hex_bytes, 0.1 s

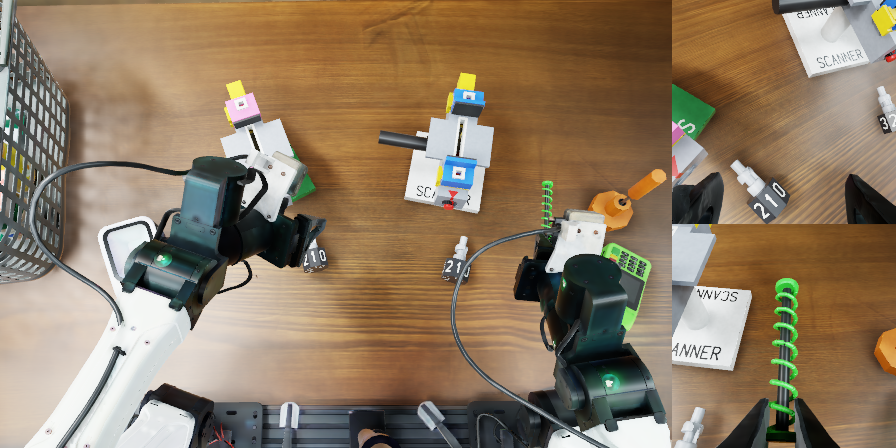R 282 759 216, 8 57 82, 100 -1 -10, 14. L -59 730 247, 54 70 47, 80 -26 -53, 61. Camera 906, -1 95 30, 100 1 0

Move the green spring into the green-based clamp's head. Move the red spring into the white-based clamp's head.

800800800800800800FFF7E677479D7EE7E084565C
